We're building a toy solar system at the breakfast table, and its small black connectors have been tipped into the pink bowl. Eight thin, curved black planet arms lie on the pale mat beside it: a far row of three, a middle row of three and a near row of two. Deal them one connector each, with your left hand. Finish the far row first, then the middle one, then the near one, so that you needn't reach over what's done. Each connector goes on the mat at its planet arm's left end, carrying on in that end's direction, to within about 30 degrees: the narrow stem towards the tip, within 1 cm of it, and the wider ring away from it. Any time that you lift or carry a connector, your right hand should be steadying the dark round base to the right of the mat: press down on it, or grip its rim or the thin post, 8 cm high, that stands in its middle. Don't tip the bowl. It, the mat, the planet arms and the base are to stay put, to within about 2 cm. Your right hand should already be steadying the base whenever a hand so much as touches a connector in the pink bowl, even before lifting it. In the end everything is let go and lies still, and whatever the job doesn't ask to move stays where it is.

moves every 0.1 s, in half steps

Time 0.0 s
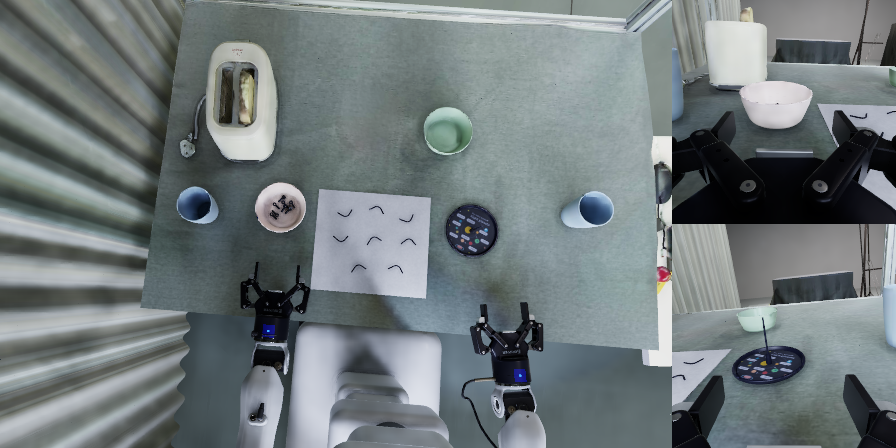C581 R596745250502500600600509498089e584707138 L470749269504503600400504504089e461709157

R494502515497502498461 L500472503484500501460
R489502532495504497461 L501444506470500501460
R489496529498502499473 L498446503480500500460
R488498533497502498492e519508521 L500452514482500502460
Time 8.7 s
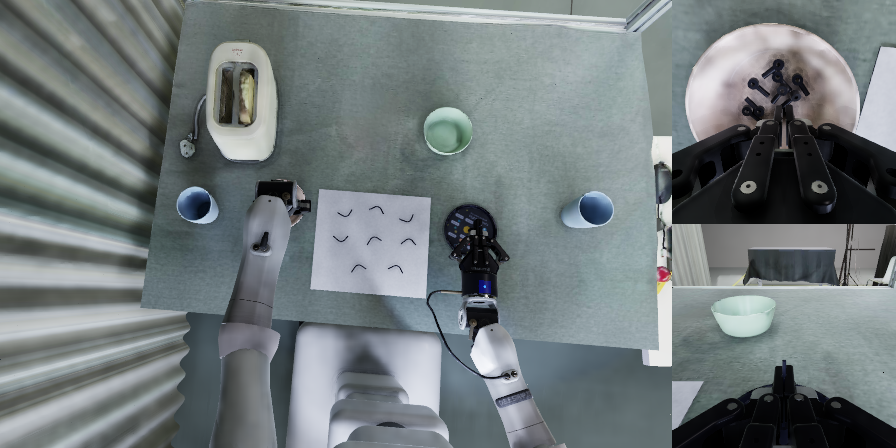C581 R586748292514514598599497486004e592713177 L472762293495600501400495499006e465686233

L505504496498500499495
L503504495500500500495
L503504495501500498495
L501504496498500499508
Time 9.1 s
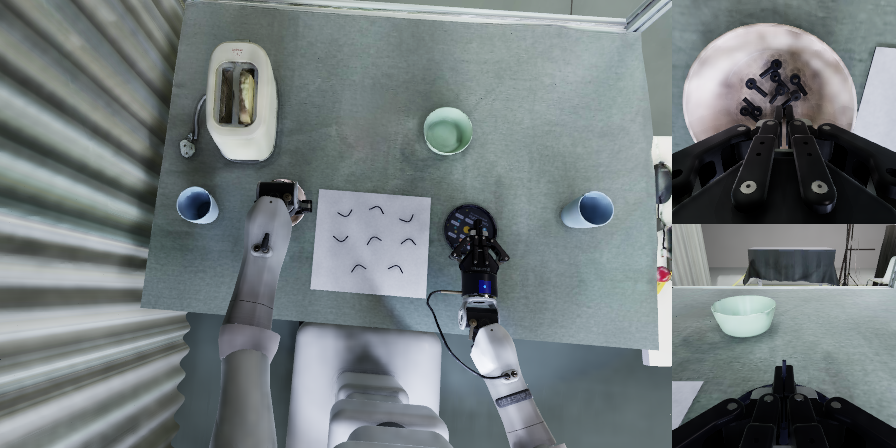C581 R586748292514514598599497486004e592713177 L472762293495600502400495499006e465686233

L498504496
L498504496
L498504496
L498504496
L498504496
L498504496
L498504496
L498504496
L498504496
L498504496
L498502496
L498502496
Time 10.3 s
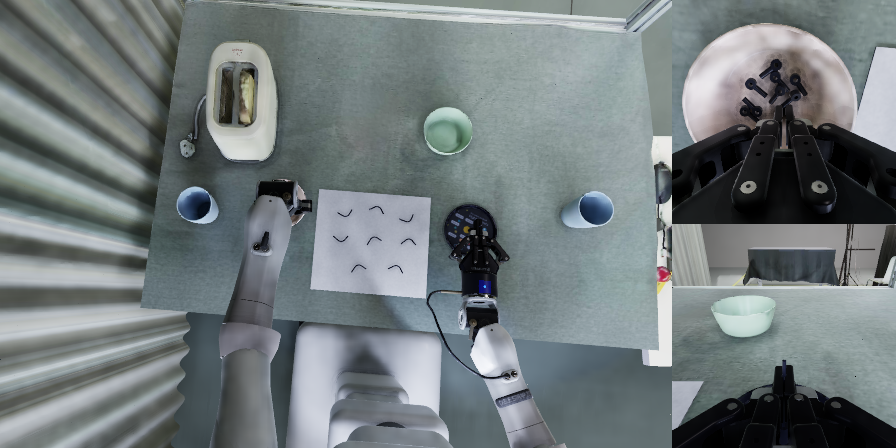C581 R586748292514514598599497486004e592713177 L472762293495600501400495499006e465686233

L498504496500500500514
L498504496500500500512
L495504497499500502507
L494504495
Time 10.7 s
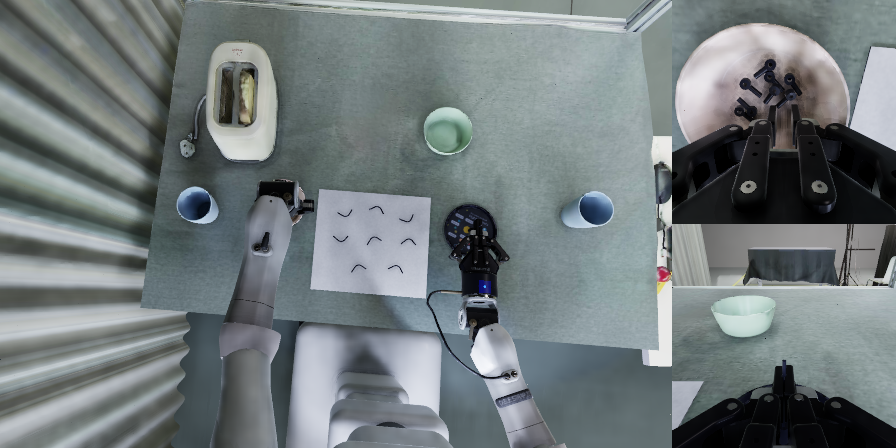C581 R586748292514514598599497486004e592713177 L473762293496600501400496499016e465686233

L494504495
L494504495
L494492495
L494480495
L492454501
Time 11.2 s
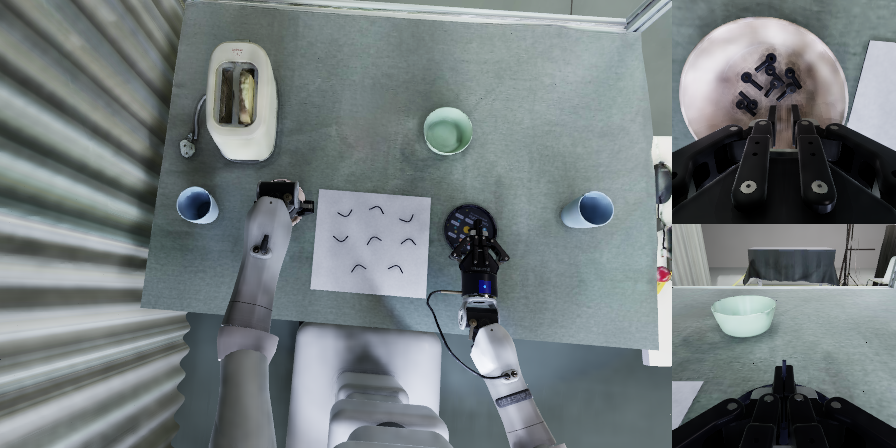C581 R586748292514514598599497486004e592713177 L473759291496600500400496499016e464687232

L493436503
L508440503508500503510
L522448501511498505510
L535468496511500508506
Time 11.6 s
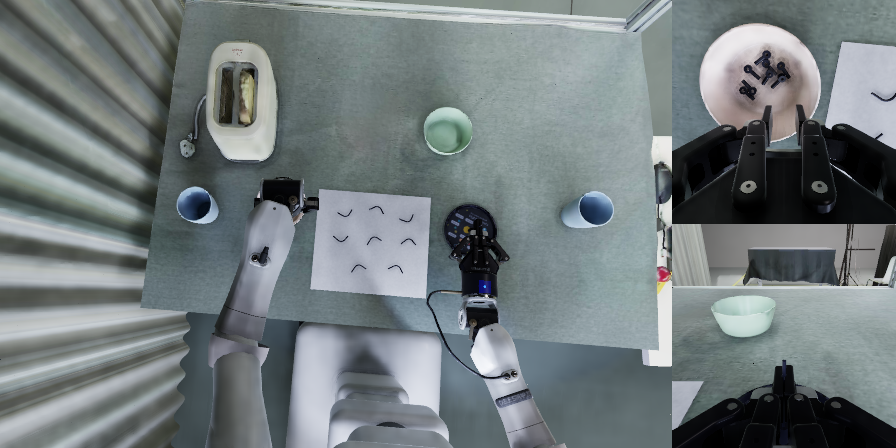C581 R586748292514514598599497486004e592713177 L476748292493600505400493498025e461689229

L540482496511500508500
L543494494511502505500e499506494
L540498496511502505500e497502498
L526500499511500508500
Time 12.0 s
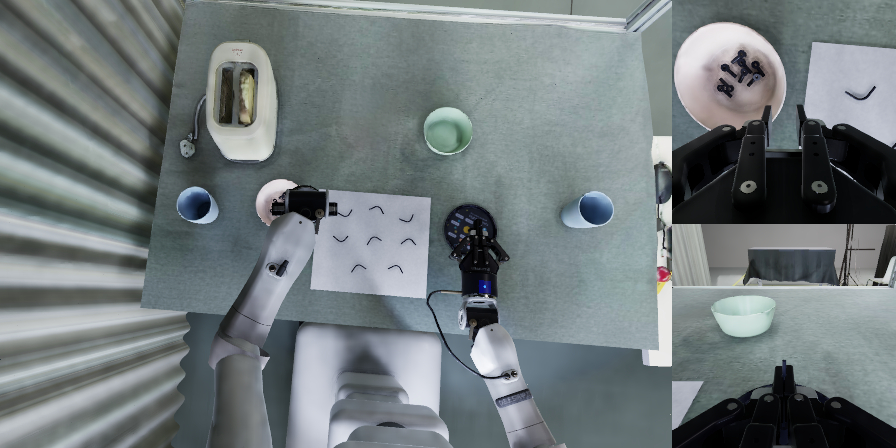C581 R586748292514514598599497486004e592713177 L485747291488599512401488498025e462691227

L526500499511500508500
L527502497511500508500
L526502499513500507500
L524502497511502505500e501502498
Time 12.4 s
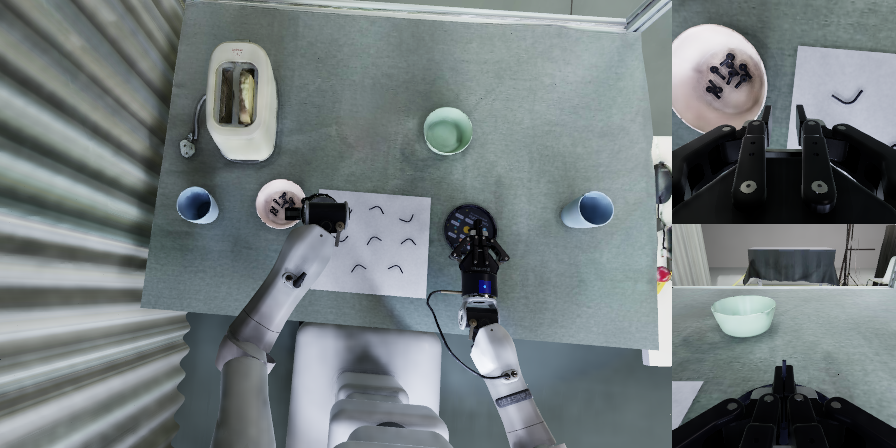C581 R586748292514514598599497486004e592713177 L490749290483597520401484497025e464693226

L524502497510502507500e500500500
L516498502511500508500
L518498503511500505500
L514500500508500503500
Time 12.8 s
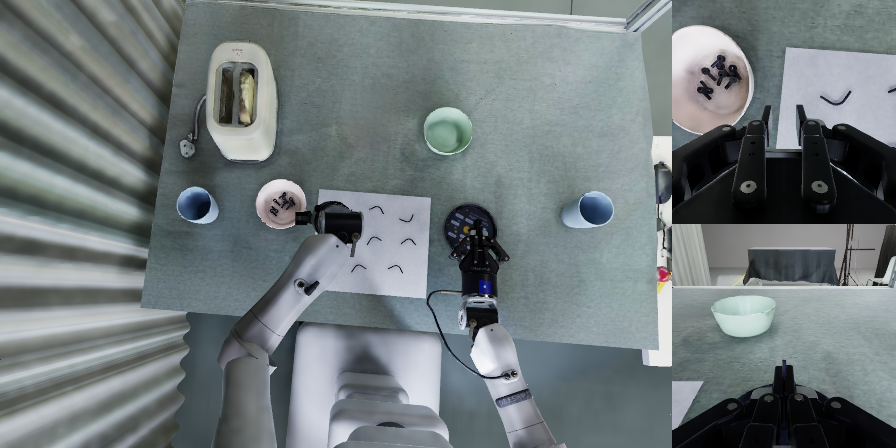C581 R586748292514514598599497486004e592713177 L494749290479594526402479496025e466694225

L508500499
L507500500
L509500501503500502500
L509500501
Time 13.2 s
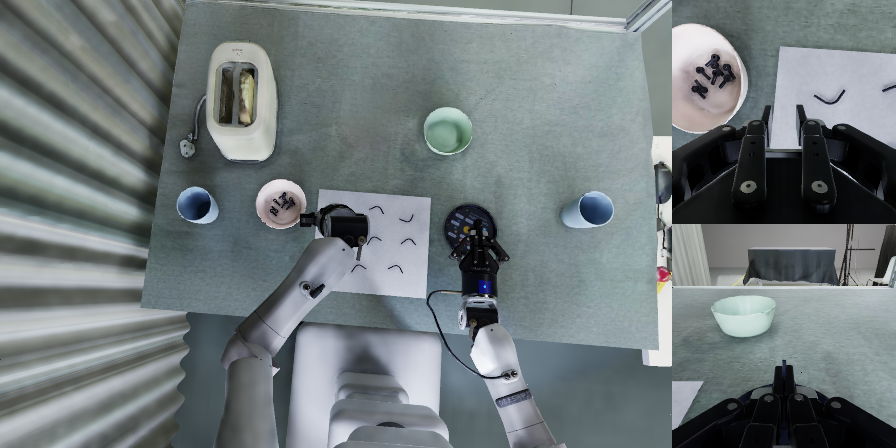C581 R586748292514514598599497486004e592713177 L495750289478594527402478495025e467694225

L510498503506500502500
L506498502
L504498501
hold
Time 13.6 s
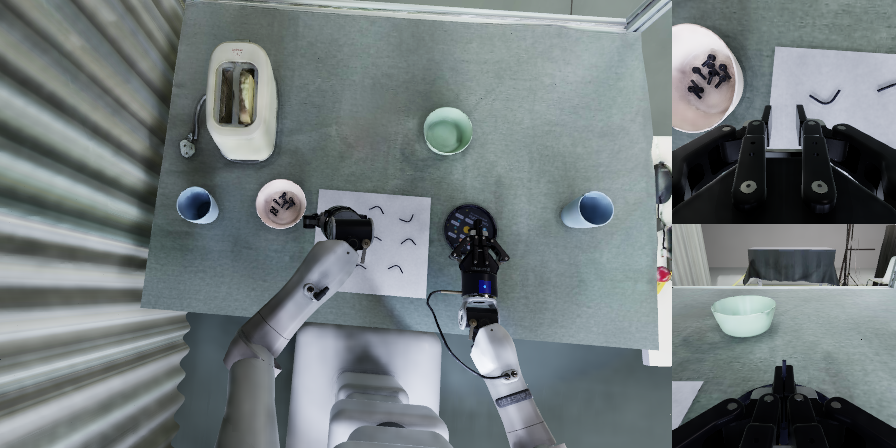C581 R586748292514514598599497486004e592713177 L497750289477593529403478495025e468695224

L500496503
L499496502
L498496503
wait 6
L476492503494504498495
L452484505490508497495
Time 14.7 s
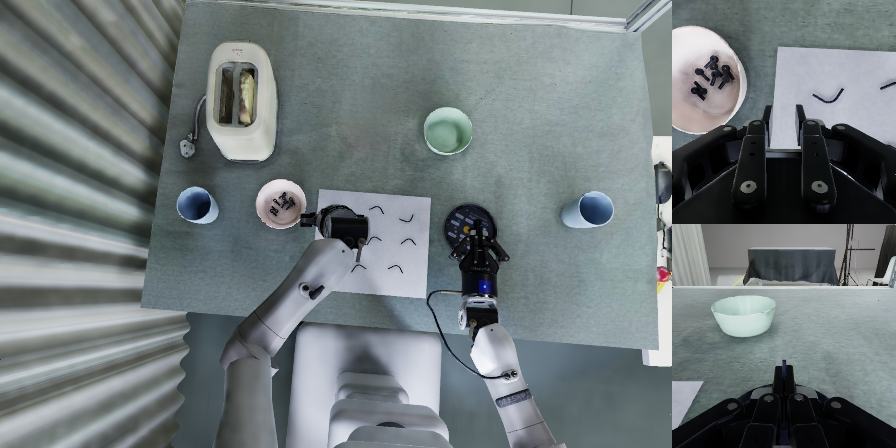C581 R586748292514514598599497486004e592713177 L494749289479594527402479498023e465694225

L441482510490506497495
L448488507488506496495
L455492505489508495495
L458494504489508495495e460476511
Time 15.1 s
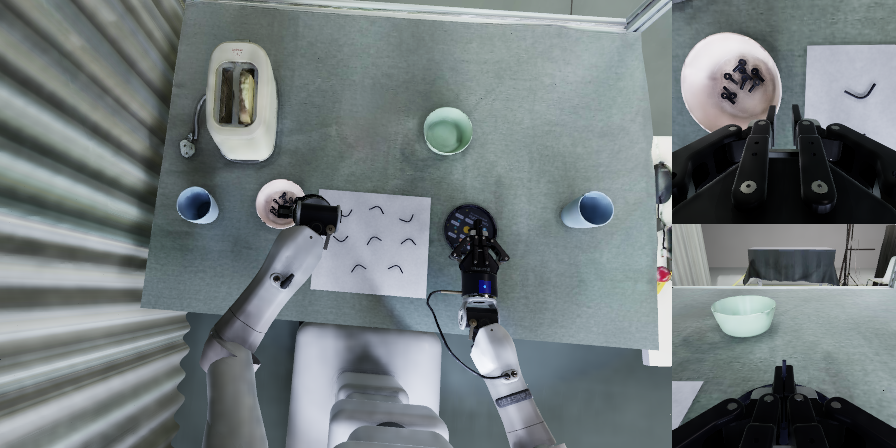C581 R586748292514514598599497486004e592713177 L484747290484597520402483506017e458691226

L463496503488508496500e465474514
L463494508490508497500
L469498505489508495500
L472498505489508495500
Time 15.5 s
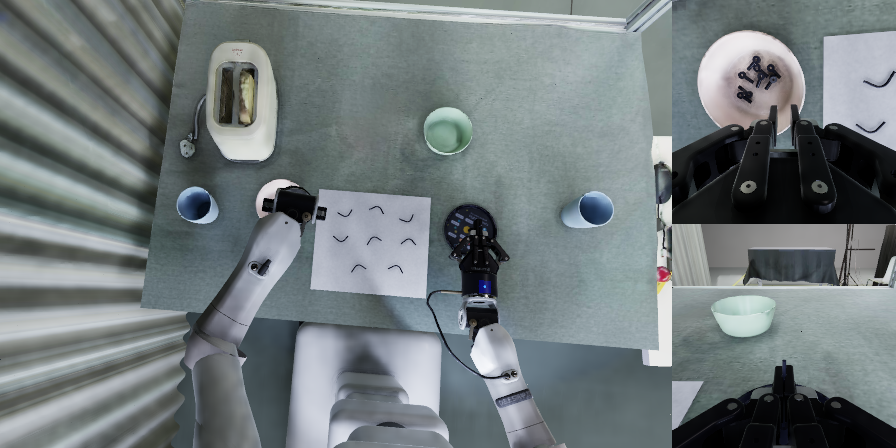C581 R586748292514514598599497486004e592713177 L477746291489599513402487514015e452687228

L475500504491508496500
L475502504491508496500e482474514
L484502501494504495500e483478513
L482500504496504499500
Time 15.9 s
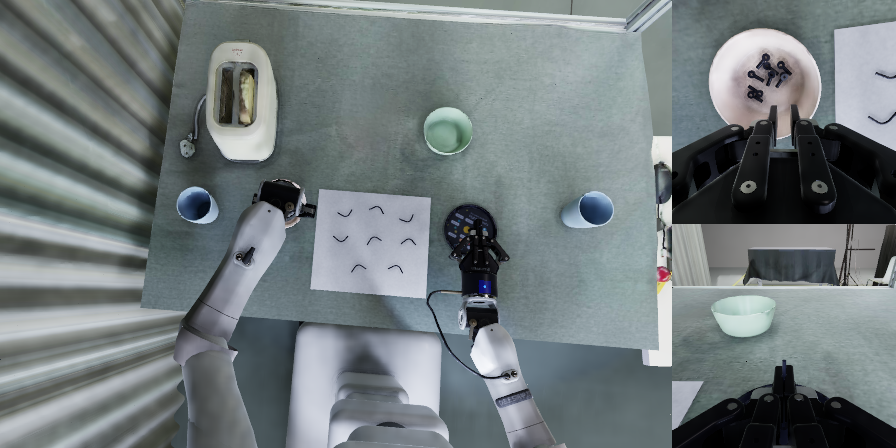C581 R586748292514514598599497486004e592713177 L473746291492599508402491519015e450683231

L486504502494506498500
L486504502492504497500
L493502503
L497504500
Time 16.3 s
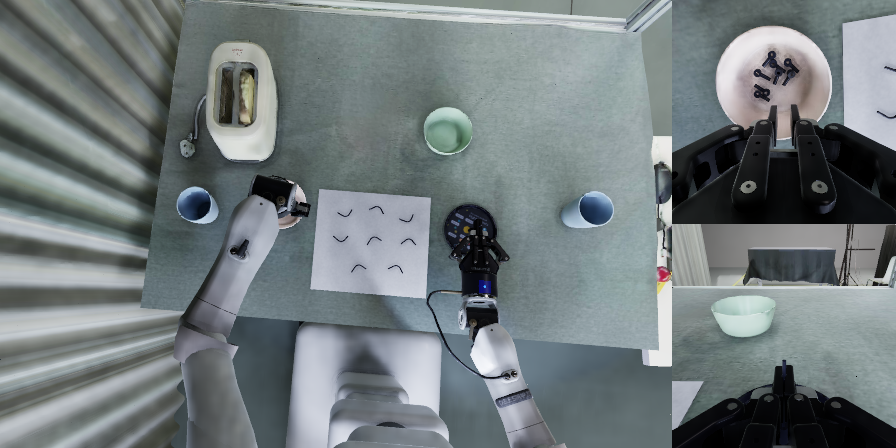C581 R586748292514514598599497486004e592713177 L471747291493600504403493522015e450681232

L500508500498502496500e494488508
L496512499495504497500e496484509
L488508503
L497506500
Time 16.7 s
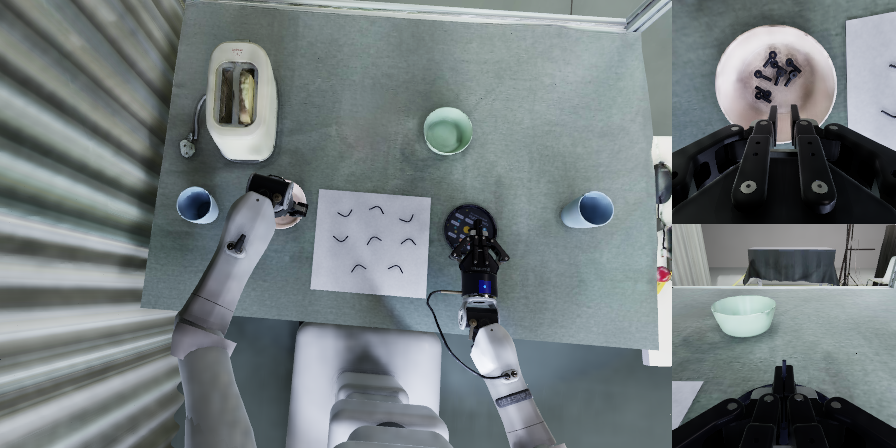C581 R586748292514514598599497486004e592713177 L470749291495600502403495524015e450680233

hold
hold
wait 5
L500522500
L500540500
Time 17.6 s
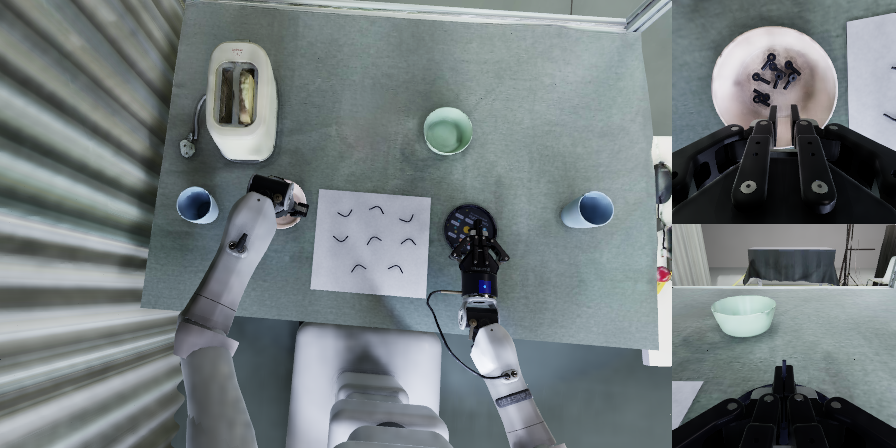C581 R586748292514514598599497486004e592713177 L470752292495600503403495524015e451680233

L502538497498502499500
L501530498
L498526499
L501520498
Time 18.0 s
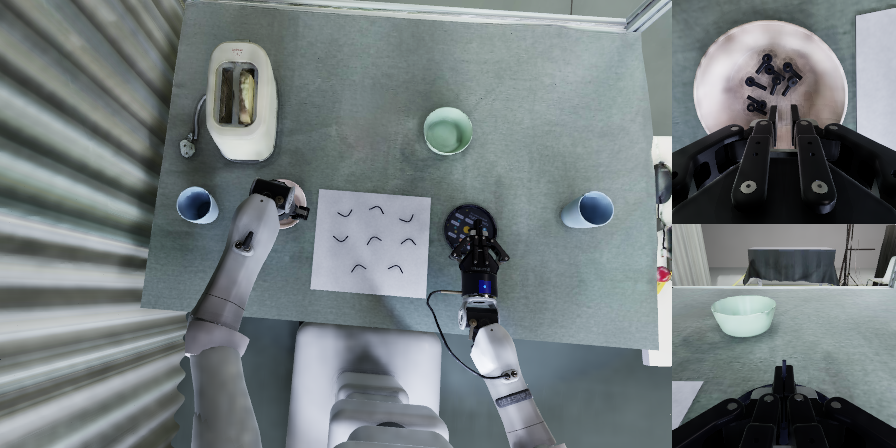C581 R586748292514514598599497486004e592713177 L470758291496600502403496525015e454682233

L500514500
L500512500
L499510502
L499510502
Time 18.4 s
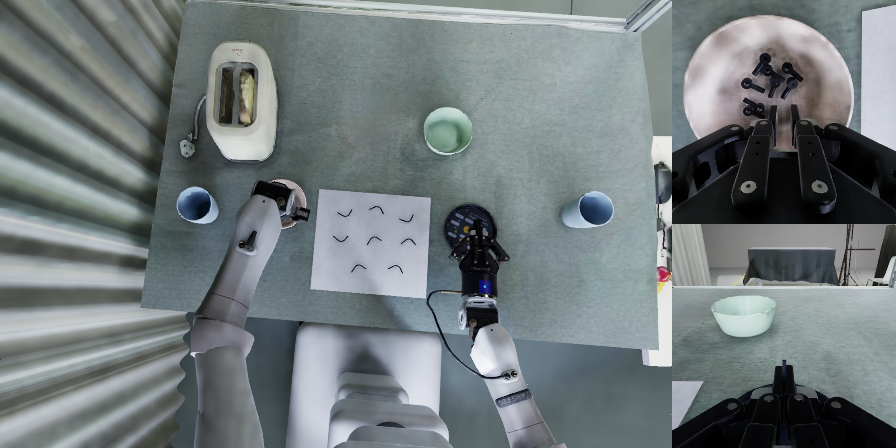C581 R586748292514514598599497486004e592713177 L470761291496600502403496525015e456682234

L499506502
L499506502
L500506503
L500506500
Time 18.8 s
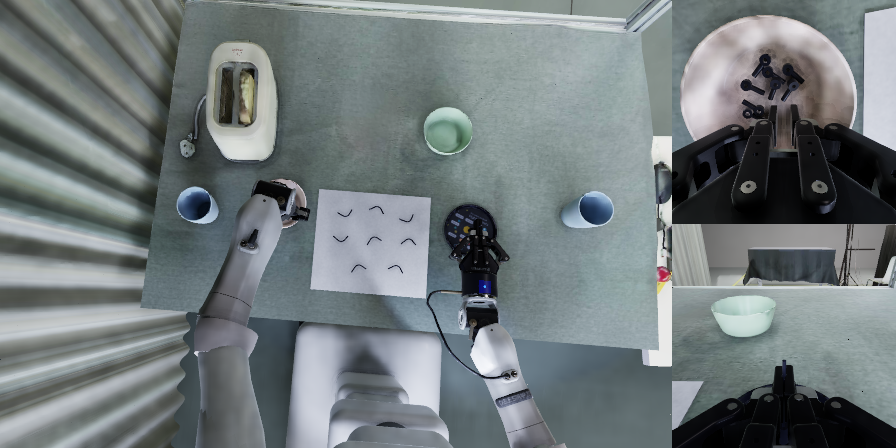C581 R586748292514514598599497486004e592713177 L470762291496600502403496525015e457682234

L500506500
L500506497
L500506497
L500506497
L500506497
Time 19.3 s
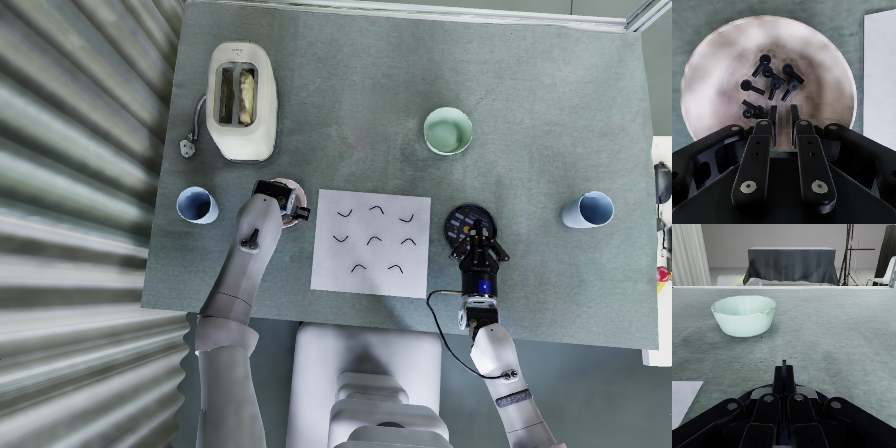C581 R586748292514514598599497486004e592713177 L470762292496600502403496525015e458682234

L500506497
L500506497
L500504497
L500504497
L500506497
L500506497
L500506497
L500506497
L500504497
L500500497
L500496497
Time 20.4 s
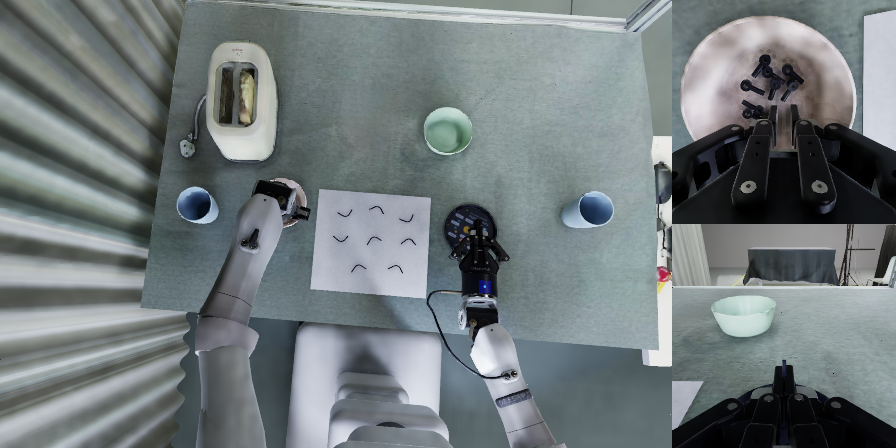C581 R586748292514514598599497486004e592713177 L470762292496600502403496525015e458682234

L500498500
L501500506
L504498508
L507498510
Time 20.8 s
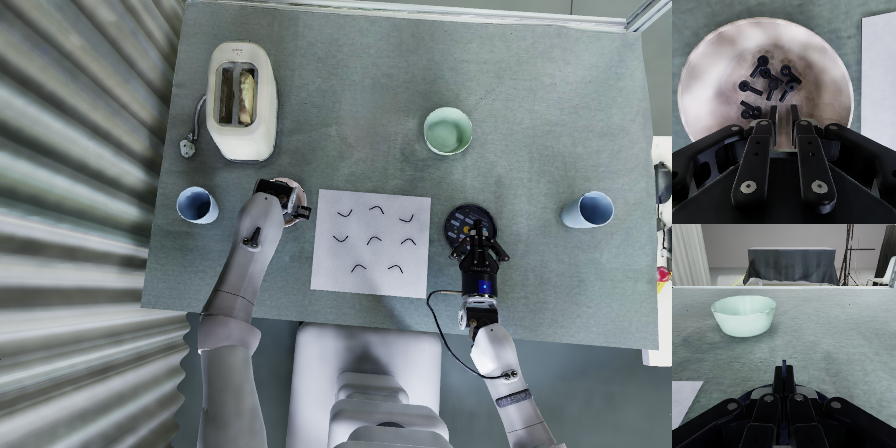C581 R586748292514514598599497486004e592713177 L471762292496600502403496525015e459681235

L506500512
L506498512
L504498505500500500495
L503498502500500500495
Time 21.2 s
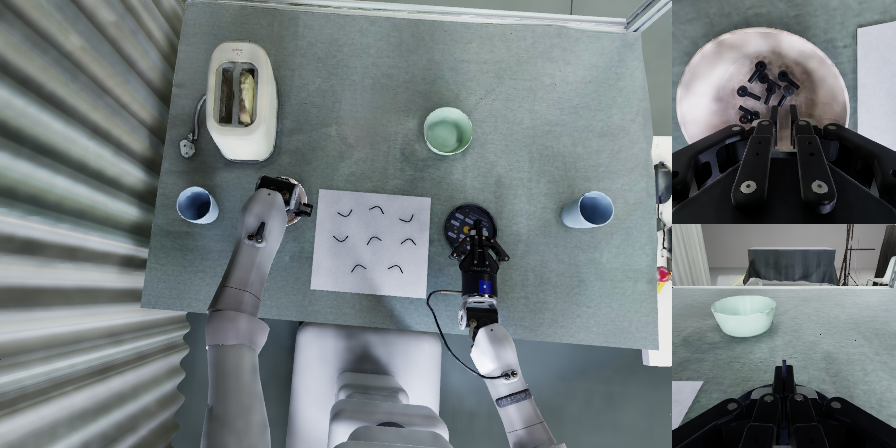C581 R586748292514514598599497486004e592713177 L472762294496600502403496525012e462680237

L499498502500500500495
L499498502500500500495
L499498502500500500495
L500498503500500500495
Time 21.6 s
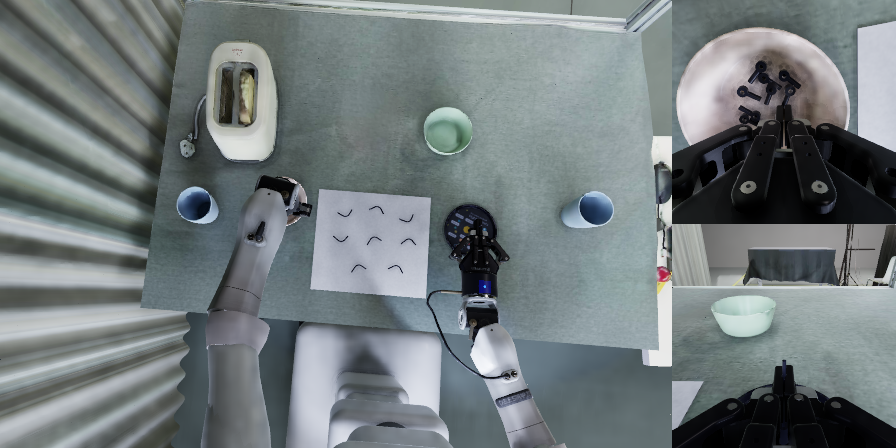C581 R586748292514514598599497486004e592713177 L472762294496600502403496525004e462680237

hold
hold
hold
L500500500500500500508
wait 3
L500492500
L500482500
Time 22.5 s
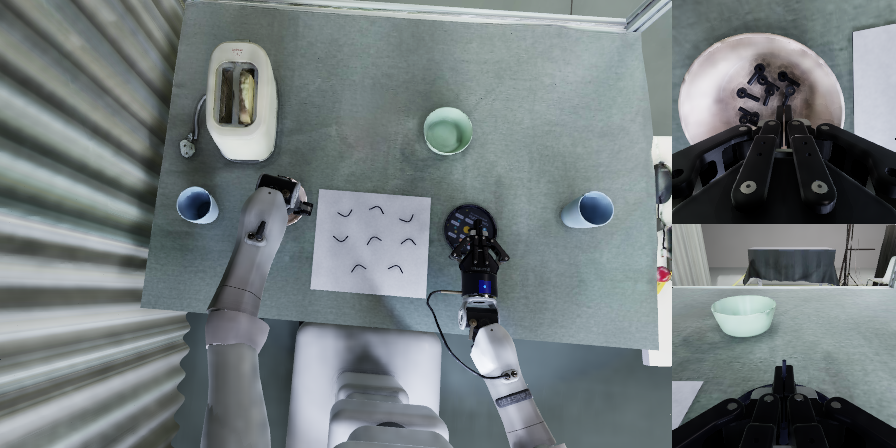C581 R586748292514514598599497486004e592713177 L472760294496600502403496525004e461680237

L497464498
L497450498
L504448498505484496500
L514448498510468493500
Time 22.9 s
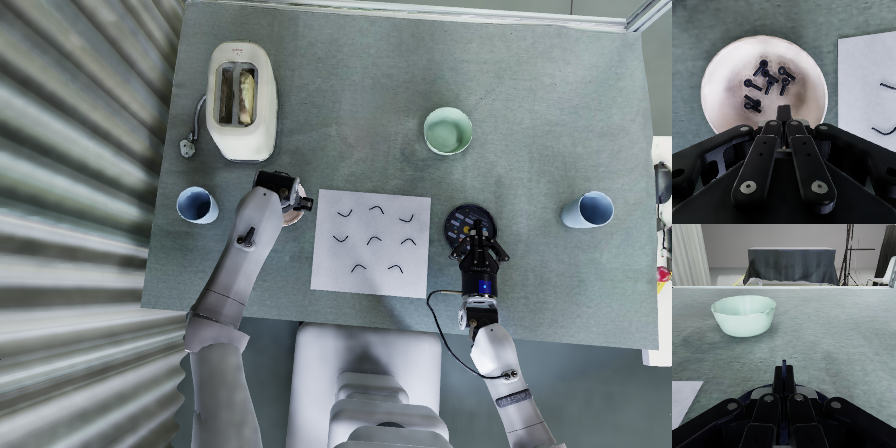C581 R586748292514514598599497486004e592713177 L474750294498600504401497516002e454680235

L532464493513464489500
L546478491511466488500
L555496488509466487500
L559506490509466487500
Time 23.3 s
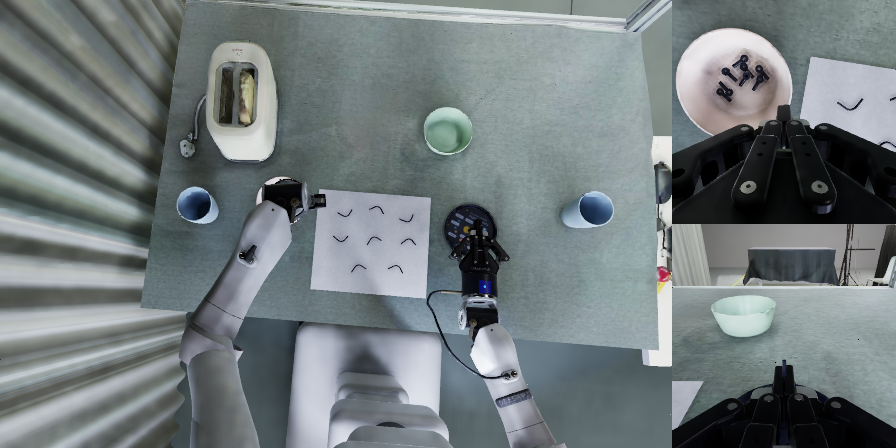C581 R586748292514514598599497486004e592713177 L484746294504599513401505489002e452685230

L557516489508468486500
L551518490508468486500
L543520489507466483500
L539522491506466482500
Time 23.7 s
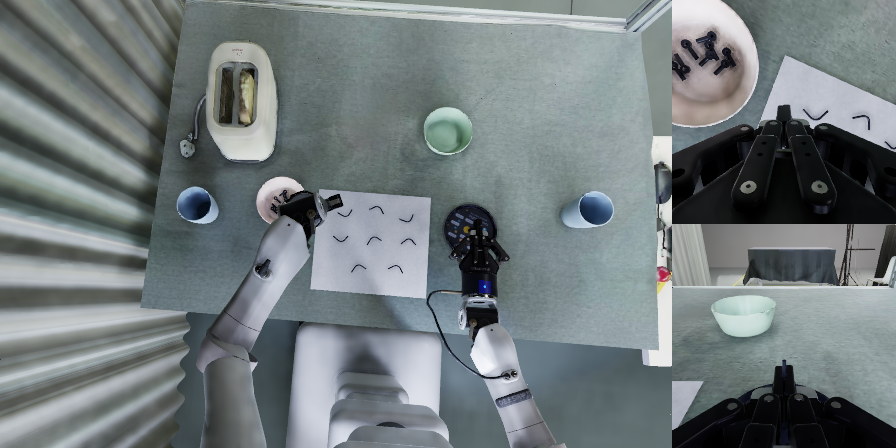C581 R586748292514514598599497486004e592713177 L495749294510597522408517466002e458692225

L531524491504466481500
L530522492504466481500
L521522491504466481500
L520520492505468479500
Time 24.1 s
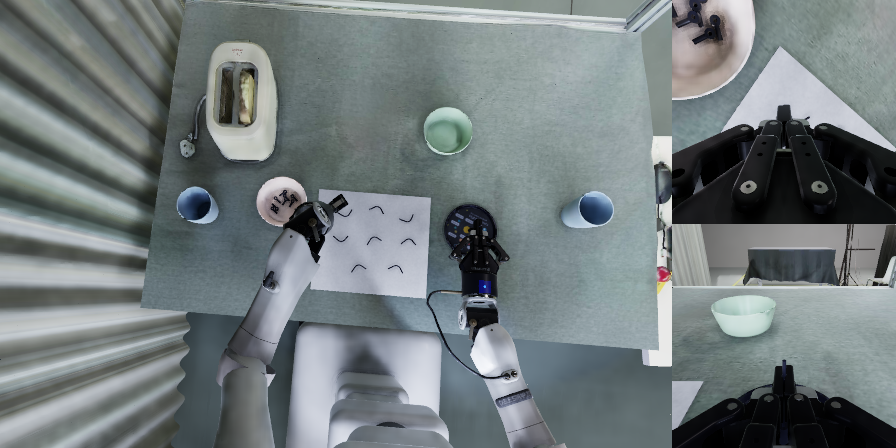C581 R586748292514514598599497486004e592713177 L500752294517594530422531445002e464699219

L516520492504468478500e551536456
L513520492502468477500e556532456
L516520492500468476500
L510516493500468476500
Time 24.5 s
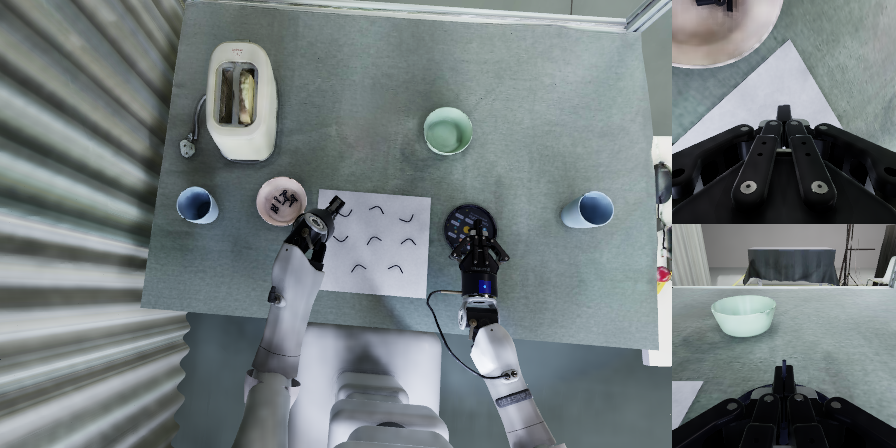C581 R586748292514514598599497486004e592713177 L503755295524590537443544431002e474704211

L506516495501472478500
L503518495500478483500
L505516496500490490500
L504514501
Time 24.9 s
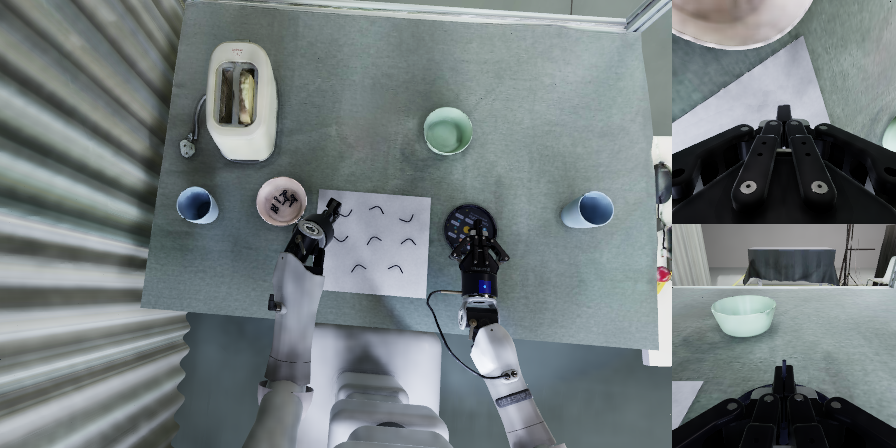C581 R586748292514514598599497486004e592713177 L504757295528587541456549425002e478706208

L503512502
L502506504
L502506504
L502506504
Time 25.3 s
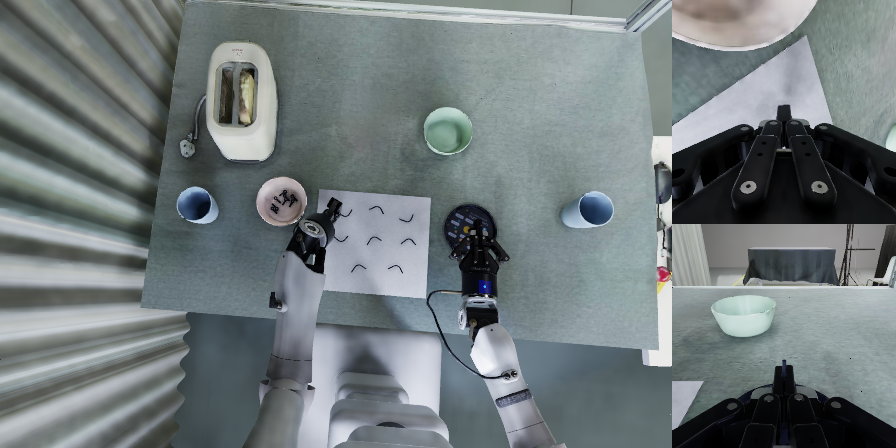C581 R586748292514514598599497486004e592713177 L505759295528587541456549425002e479705208

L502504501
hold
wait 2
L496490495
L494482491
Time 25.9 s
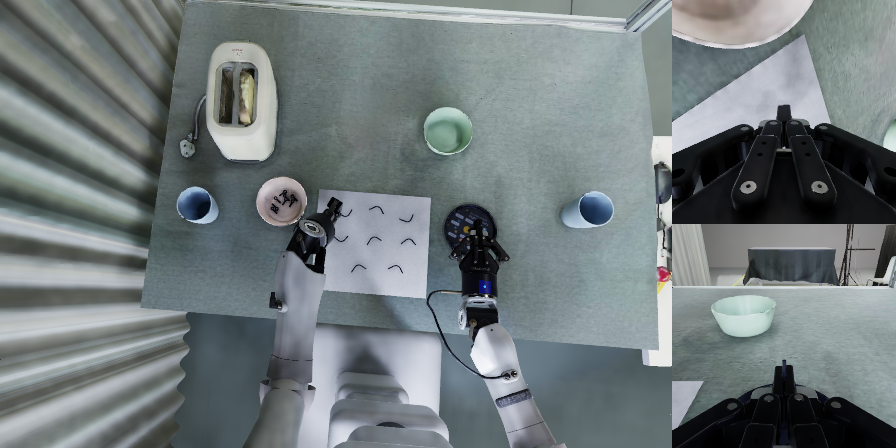C581 R586748292514514598599497486004e592713177 L505758295528587541457549425002e478705209

L490472493499512512514
L488464496499526522508
L478458506503530524500
L470460508503530524500
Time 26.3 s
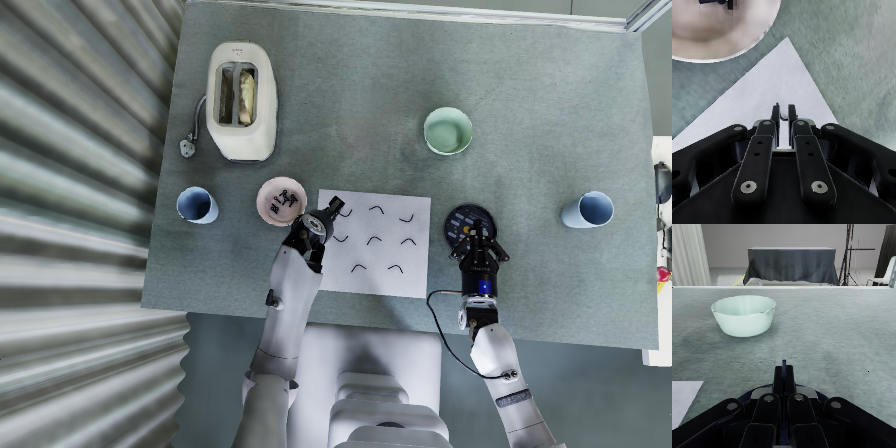C581 R586748292514514598599497486004e592713177 L502751294523591536438542434011e471704212

L463466508501532523500
L460470508501532523500
L454476509501532523500e468480521
L454480509499532522500e476482520
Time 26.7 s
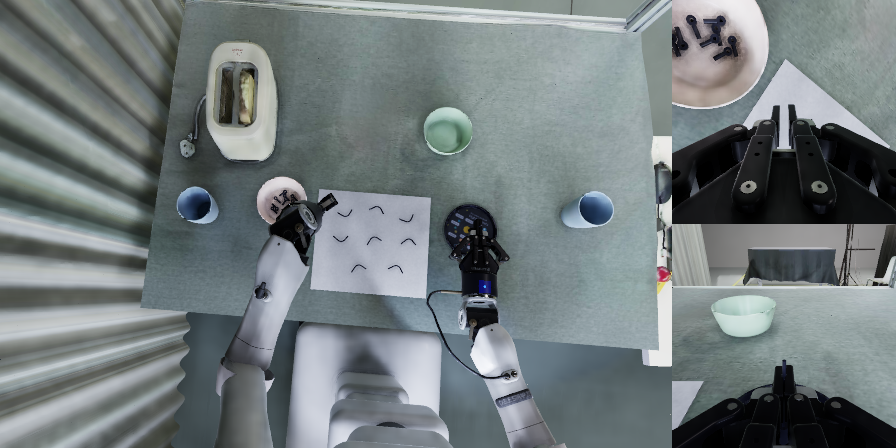C581 R586748292514514598599497486004e592713177 L494746294517594531418530452010e461699217

L458488507496530519500
L457490509498532520500
L461492506498532520500
L464496506496532519500
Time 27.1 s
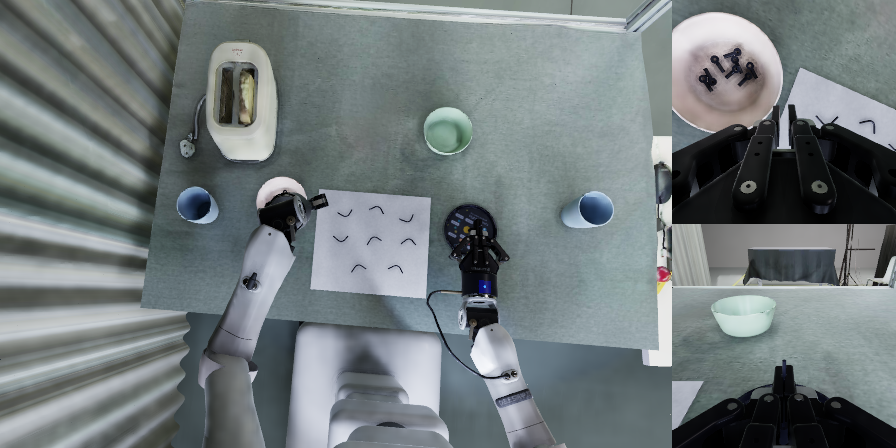C581 R586748292514514598599497486004e592713177 L486745294510596525405517473010e455694221

L469498505494532518500
L472498505496532516500
L475500504496534516500
L476502503493532517500
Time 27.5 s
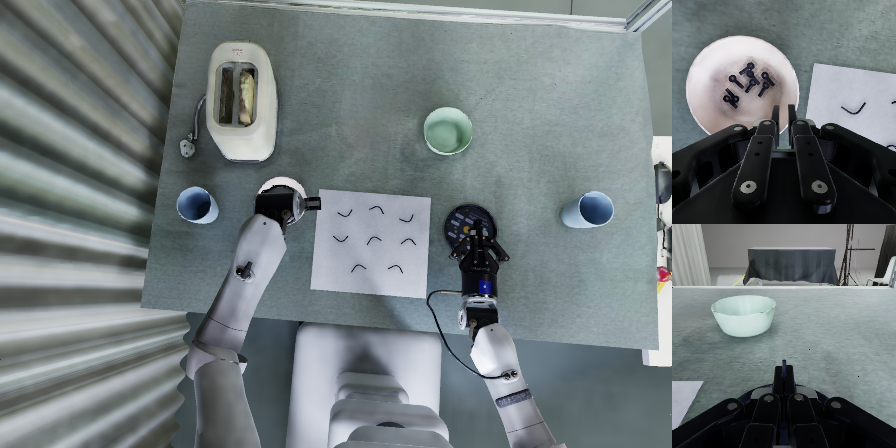C581 R586748292514514598599497486004e592713177 L480746295504598520400505497010e452690225

L480502503492532514500
L483502503492534514500
L483504503492534514500e491470523
L483504503492534514500e493468524
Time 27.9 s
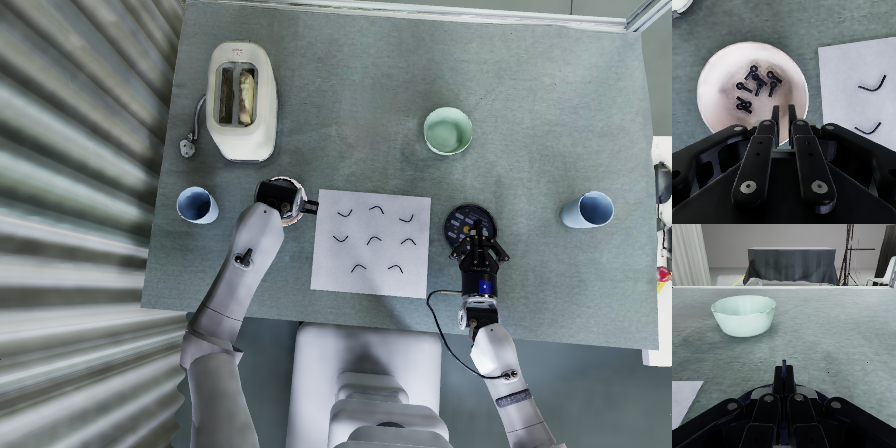C581 R586748292514514598599497486004e592713177 L476747294499599513403496523010e451685229

L485500504496518509500
L490502503495516506500
L490508500494524508500
L494506501494520508500
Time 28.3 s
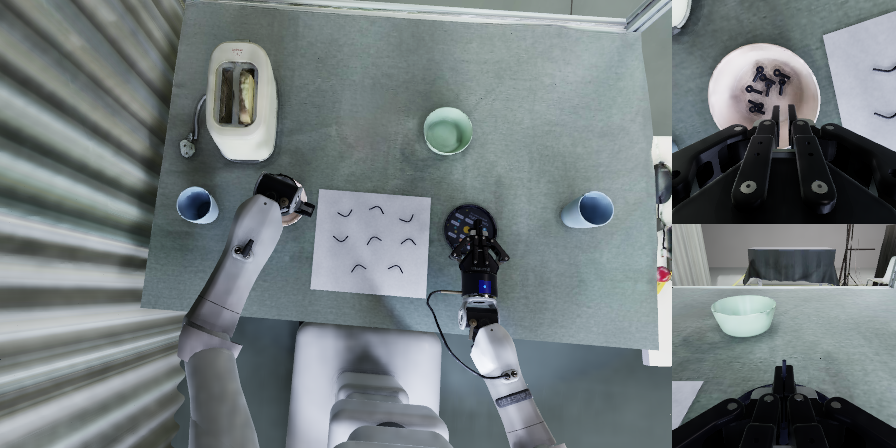C581 R586748292514514598599497486004e592713177 L473748295495599510408492538010e452682232

L496506502495516506500
L497508500495516506500
L497508500497514505500
L499504502499506502500e499488509
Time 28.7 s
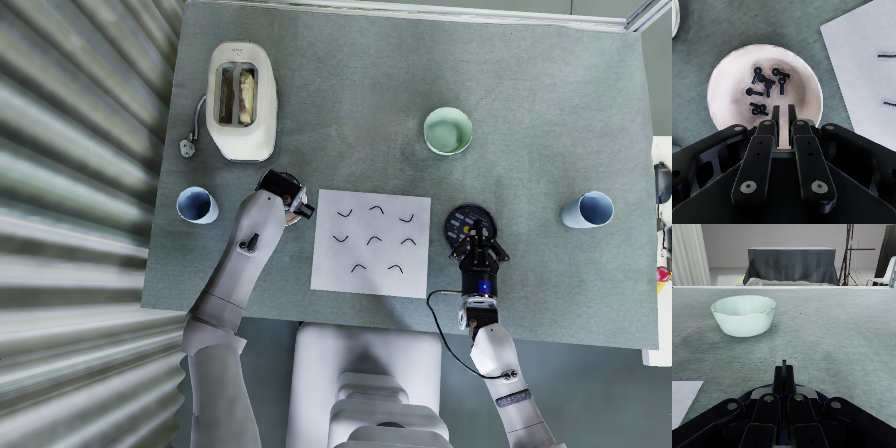C581 R586748292514514598599497486004e592713177 L473749294493599507412490547010e453680234

Le495490506
L492498501
hold
hold
